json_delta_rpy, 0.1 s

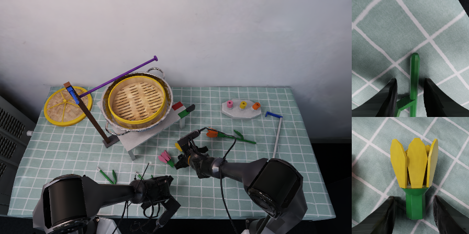R 281 -56 16, 45 17 -88, 51 -85 10, 37. L 125 61 14, 12 12 -99, -73 69 0, 27. Camera -17 -15 849, 50 1 -87, 1 -100 0

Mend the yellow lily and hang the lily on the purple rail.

{"right": {"grip": 0.38}}
